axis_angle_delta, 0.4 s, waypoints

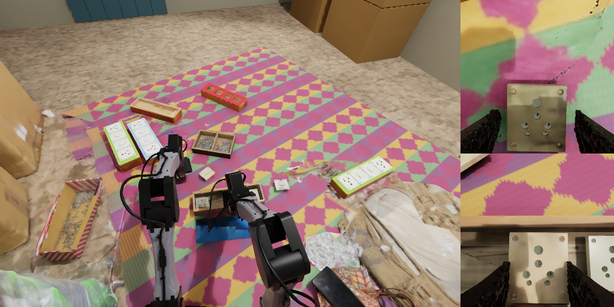R 412 -27 56, 57 9 -82, 16 -99 0, 51. L 551 231 28, 37 13 -92, 34 -94 0, 69. Camera -59 -20 881, 65 1 -76, 3 -100 0

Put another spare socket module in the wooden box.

right position: -0.1 0.4 -1.8; rotation: -0.28 0.94 0.18 2.7; gripper: 4.7
left gripper: 7.0
